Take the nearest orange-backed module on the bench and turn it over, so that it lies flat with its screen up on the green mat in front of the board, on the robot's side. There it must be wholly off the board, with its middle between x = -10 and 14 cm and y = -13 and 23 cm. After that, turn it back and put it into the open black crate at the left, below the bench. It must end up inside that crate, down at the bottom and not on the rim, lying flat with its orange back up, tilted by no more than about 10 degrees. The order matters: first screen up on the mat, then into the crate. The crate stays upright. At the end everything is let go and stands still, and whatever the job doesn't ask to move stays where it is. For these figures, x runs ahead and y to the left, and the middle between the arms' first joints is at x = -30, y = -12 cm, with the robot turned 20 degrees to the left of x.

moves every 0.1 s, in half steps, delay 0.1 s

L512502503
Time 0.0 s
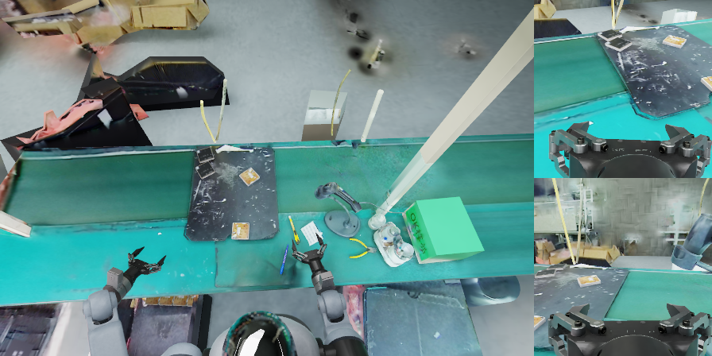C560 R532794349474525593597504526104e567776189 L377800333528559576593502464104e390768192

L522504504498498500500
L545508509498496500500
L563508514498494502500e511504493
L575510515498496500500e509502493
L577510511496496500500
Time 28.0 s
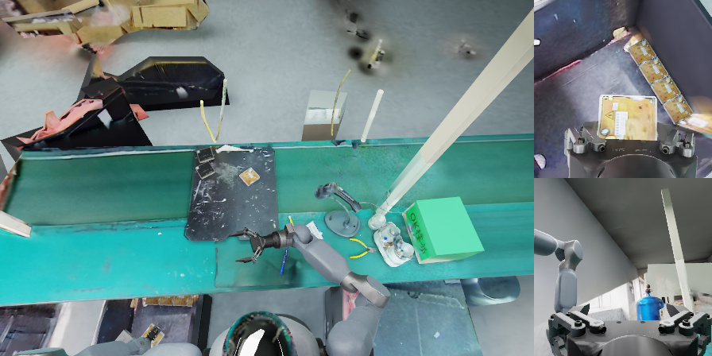C560 R458769325408472474469513594103e588775280 L365861251483597518559496581080e355700229

L494514494498498506490
L492512495
L494508498
L494502500
hold
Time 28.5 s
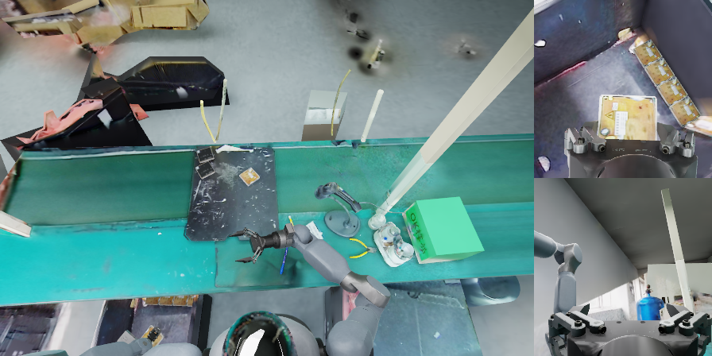C560 R458769325408472474469513594103e588775280 L364864249479596516558499581080e355704227

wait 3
L498512500
L498524500
L498546498
L496560500
L496568500
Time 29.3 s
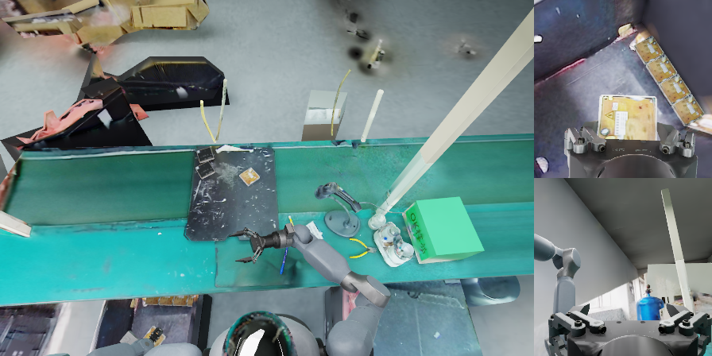C560 R458769325408472474469513594103e588775280 L365871249480597516559499581080e355711224

L492568503
L492568501
L492568503
L492570501
L492570499
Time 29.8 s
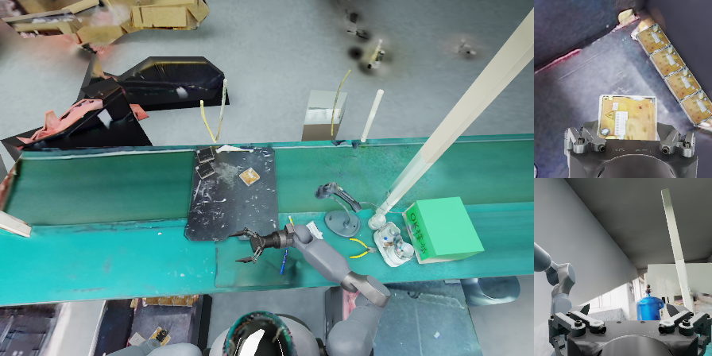C560 R458769325408472474469513594103e588775280 L365888248480597516559499581080e358729218

L490570497
L492570497
L492570499e534568478
L492570499e537568481
L490568495
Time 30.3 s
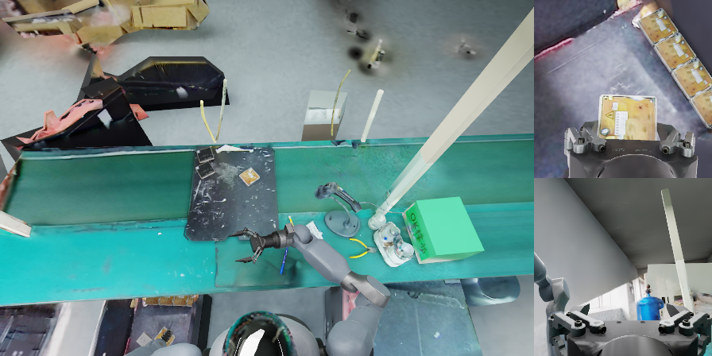C560 R458769325408472474469513594103e588775280 L365905248480597517559498581080e364745214

L488568497
L490568501
L492570497
L490570497
L490570497
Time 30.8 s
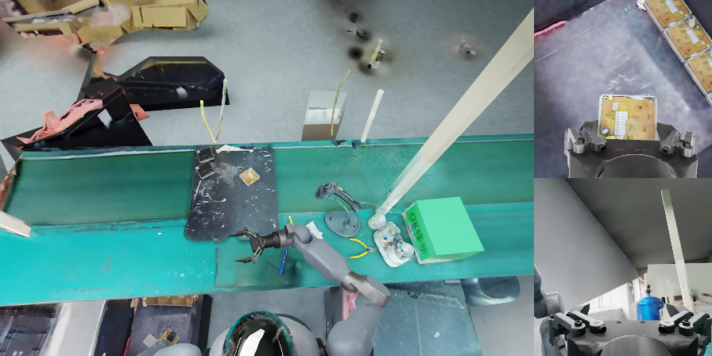C560 R458769325408472474469513594103e588775280 L365924248480597516559498581080e375763213

L488568497
L488566497
L486554497e557554518
L484542497e551544518
L484526497
